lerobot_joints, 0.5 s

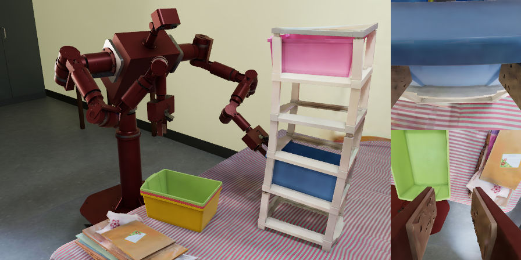R joints 2 90 58 -98 39 139 30, 372 -167 481, 0 0 -100, 37 -93 0, 26. L joints -24 70 28 -87 -17 72 -118, 599 290 320, 76 21 -62, 27 -96 0, 70. Camera 1510 -999 1000, -70 63 -34, 67 75 0
{"right_j1.pos": 2.5, "right_j2.pos": 89.9, "right_j3.pos": 58.4, "right_j4.pos": -98.0, "right_j5.pos": 38.9, "right_j6.pos": 139.0, "right_j7.pos": 30.4, "right_grip.pos": 35, "left_j1.pos": -23.7, "left_j2.pos": 70.5, "left_j3.pos": 27.6, "left_j4.pos": -87.2, "left_j5.pos": -17.5, "left_j6.pos": 71.7, "left_j7.pos": -117.8, "left_grip.pos": 94}

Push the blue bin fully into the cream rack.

{"right_j1.pos": 2.7, "right_j2.pos": 90.0, "right_j3.pos": 58.4, "right_j4.pos": -98.0, "right_j5.pos": 39.0, "right_j6.pos": 139.1, "right_j7.pos": 30.2, "right_grip.pos": 36, "left_j1.pos": -24.2, "left_j2.pos": 70.9, "left_j3.pos": 27.9, "left_j4.pos": -84.1, "left_j5.pos": -18.4, "left_j6.pos": 68.7, "left_j7.pos": -116.7, "left_grip.pos": 94}
